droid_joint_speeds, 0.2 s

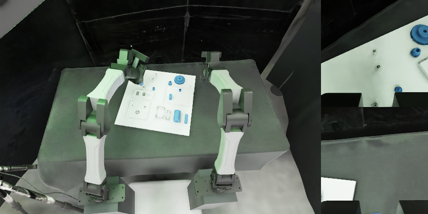R joints -4 120 92 -19 3 3, 529 -287 60, 67 -9 -73, -14 -99 0, 10. L joints -16 129 112 -33 18 20, 532 62 84, 51 -46 -73, -67 -74 1, 6. Camera -117 -12 889, 51 -2 -86, -7 -100 -2

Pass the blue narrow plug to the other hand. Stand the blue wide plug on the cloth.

[-0.28, 0.17, 0.00, 0.13, -0.37, -0.35, 0.96, -0.02, -0.03, 0.10, -0.38, 0.42, 0.55, 1.00]
